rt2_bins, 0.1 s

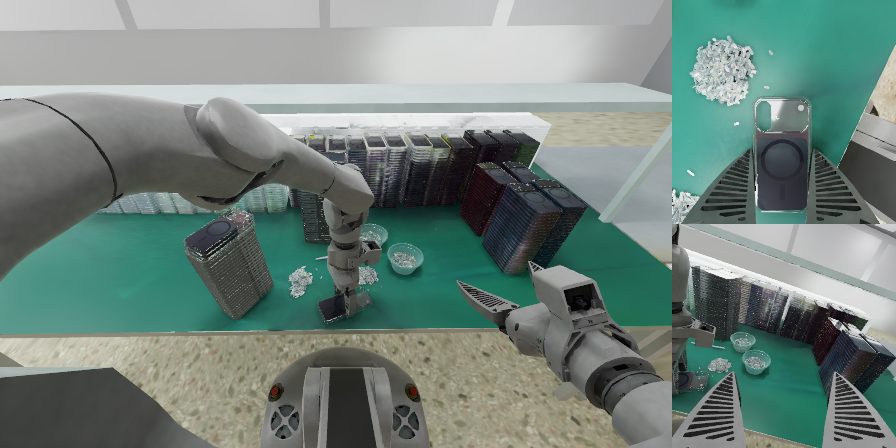R 107 -271 292, 92 -3 -40, 10 -95 30, 119. L 247 5 15, 0 0 -100, -92 -39 0, 73. Base. Camera -225 26 688, 78 0 -63, 0 -100 0

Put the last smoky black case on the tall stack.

0 128 128 128 128 128 128 2 128 128 132 128 128 128 110 128 128 128
